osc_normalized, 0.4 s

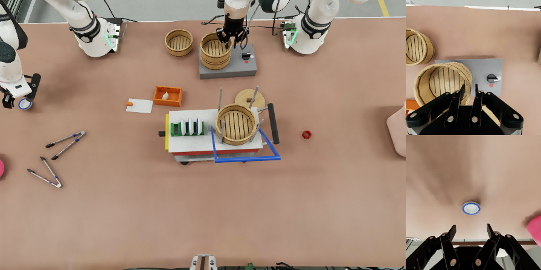R 322 -838 74, 0 -57 -82, 100 1 0, 83. L 102 135 135, 0 0 -100, -4 100 0, 32. Camera 829 27 933, -35 -2 -94, 0 100 -2

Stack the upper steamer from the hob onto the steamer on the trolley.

[-0.001, -0.001, 0.003, 0.000, 0.000, 0.000, -0.87, -0.002, -0.002, -0.003, 0.001, 0.003, -0.001, 1.00]
